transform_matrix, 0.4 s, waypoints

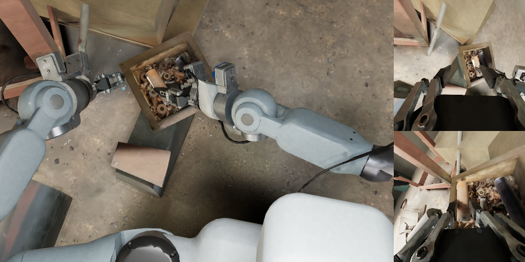R 416 306 272, 23 75 -62, 60 -61 -52, 28. L 379 413 372, 48 -17 -86, 37 -85 37, 68. Camera -2 139 1686, 23 4 -97, 19 -98 0
right matrix: 0.769 0.598 0.225 0.416 0.251 -0.607 0.754 0.306 0.588 -0.524 -0.616 0.272; gripper: 0.028
left matrix: 0.797 0.371 0.477 0.379 0.496 -0.852 -0.166 0.413 0.345 0.369 -0.863 0.372; gripper: 0.068

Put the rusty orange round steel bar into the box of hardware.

right matrix: 0.771 0.597 0.222 0.417 0.248 -0.602 0.759 0.312 0.587 -0.530 -0.612 0.261; gripper: 0.000
left matrix: 0.797 0.370 0.478 0.378 0.496 -0.853 -0.166 0.413 0.346 0.369 -0.863 0.372; gripper: 0.069
